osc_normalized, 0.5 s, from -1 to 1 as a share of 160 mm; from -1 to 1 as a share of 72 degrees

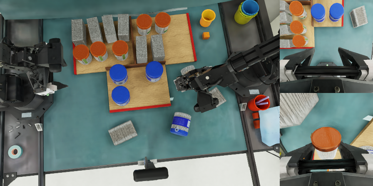R -2 -215 60, 32 -8 -94, -23 96 -16, 58. L 1 247 247, -1 -40 -92, -100 0 1, 66. Camera -236 12 930, 21 -1 -98, -10 -99 -1

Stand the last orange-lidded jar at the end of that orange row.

[0.244, -0.007, 0.203, 0.302, -0.105, -0.362, -0.13, 0.000, 0.000, 0.000, 0.000, 0.000, 0.000, -1.00]
